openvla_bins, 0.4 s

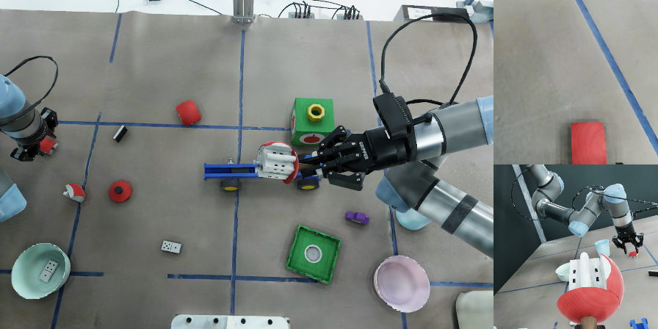R 110 6 588, -94 26 23, -8 -81 58, 16. L -524 -53 831, -29 22 93, 38 -86 32, 50. Camera 807, 1 -35 -94

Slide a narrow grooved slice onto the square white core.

128 128 128 128 128 128 0 127 129 132 128 128 128 143
